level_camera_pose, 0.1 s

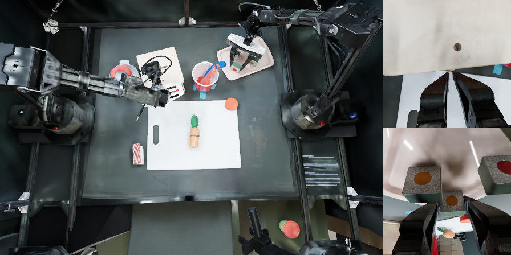R 194 865 460, -20 90 -38, 87 -2 -49, 38. L -87 823 312, 7 91 40, 95 -19 25, 4. Camera 888, 1 98 22, 100 -1 0
R549716365480590462587498451038 L478706328507591540595481525004

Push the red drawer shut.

R549716366480590462587499451020 L478706328507591540595481525003
